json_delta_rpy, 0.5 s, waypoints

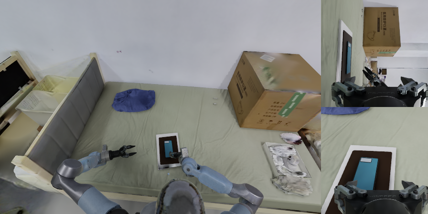R 537 -42 93, 68 21 -70, 29 -96 -1, 100. L 480 261 158, 34 -94 0, 0 0 100, 103. Camera -59 55 1233, 68 4 -74, 9 -100 2

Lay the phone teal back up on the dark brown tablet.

{"right": {"position": {"x": -16.1, "y": -46.6, "z": 30.0}, "rotation": {"roll": 0.3, "pitch": -1.7, "yaw": 7.6}}, "left": {"position": {"x": -0.5, "y": -0.8, "z": -0.2}, "rotation": {"roll": 0.2, "pitch": 0.1, "yaw": 0.0}, "grip": 1.00}}
